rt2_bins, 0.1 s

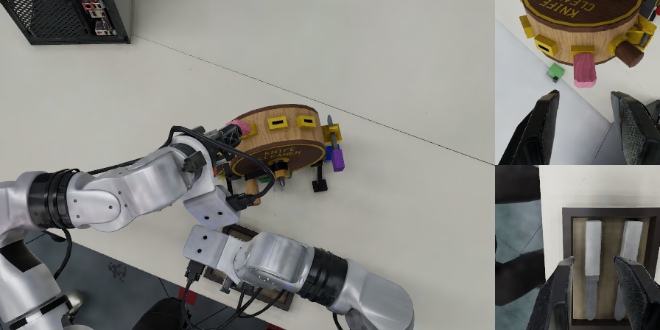R 202 23 69, -1 25 -97, 100 1 0, 29. L 330 88 259, 67 -13 -73, -44 72 -53, 40. Camera 105 -38 942, 28 11 -95, 37 -93 0

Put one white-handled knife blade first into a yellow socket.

0 130 130 120 128 128 125 137 128 128 128 128 128 128 129
